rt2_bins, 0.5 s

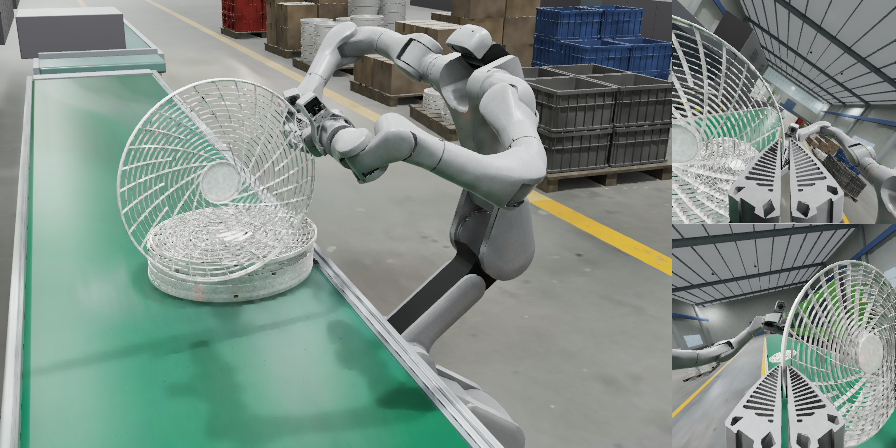R 428 28 428, 18 98 -6, 94 -19 -27, 7. L 466 100 516, 0 -100 0, -82 0 57, 13. Camera 972 1684 873, -32 -88 -34, -94 34 0

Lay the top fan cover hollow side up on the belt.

0 128 128 128 128 128 128 255 125 115 126 124 138 153 227
